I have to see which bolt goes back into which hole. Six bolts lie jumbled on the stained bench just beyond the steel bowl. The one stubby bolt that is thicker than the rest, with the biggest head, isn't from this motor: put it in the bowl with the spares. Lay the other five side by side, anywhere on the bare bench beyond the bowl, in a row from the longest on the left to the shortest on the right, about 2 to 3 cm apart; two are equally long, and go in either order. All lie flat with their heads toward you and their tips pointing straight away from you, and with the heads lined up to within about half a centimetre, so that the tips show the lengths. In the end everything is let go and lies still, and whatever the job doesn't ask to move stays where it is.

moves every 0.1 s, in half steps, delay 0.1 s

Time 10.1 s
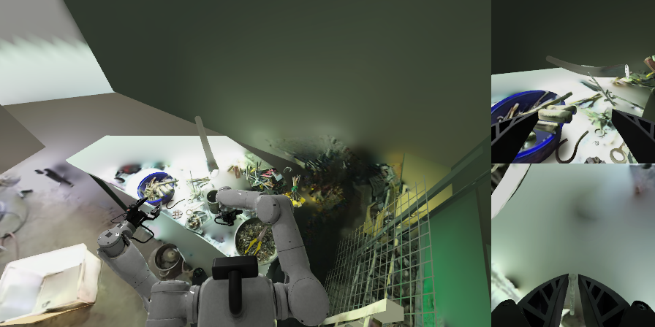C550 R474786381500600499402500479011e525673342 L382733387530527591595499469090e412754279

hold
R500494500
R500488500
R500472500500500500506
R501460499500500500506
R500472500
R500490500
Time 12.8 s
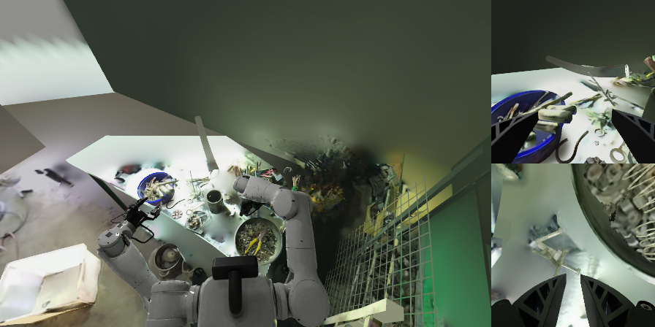C550 R500777390506600496456499410016e540668342 L382733387530527591595499469090e412754279

R530502511500466494500
R519500506500480497500
R513500506500480497500e481490494
R514500505500476497500e481490494
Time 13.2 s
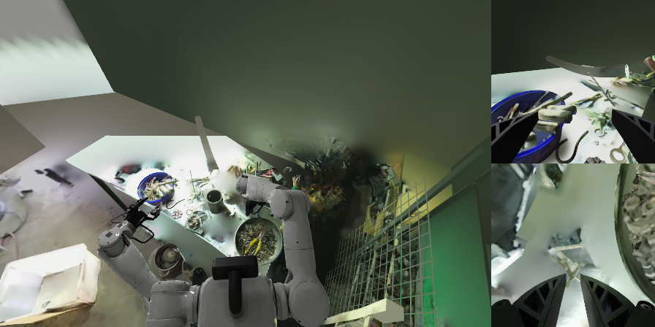C550 R505777392509600498476500403016e536665341 L382733387530527591595499469090e412754279

R519500506500478494500
R516500503500478497500
R512500505500474497500
R511500502500474497500
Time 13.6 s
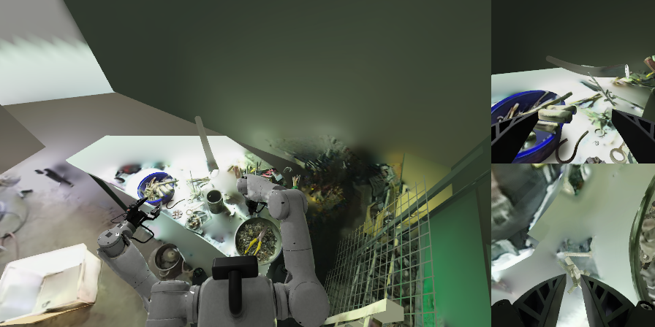C550 R507777393512599500494500400016e534663340 L382733387530527591595499469090e412754279

R509500502500470497500
R510500501498466496500
R506500500500480497500
R504500498
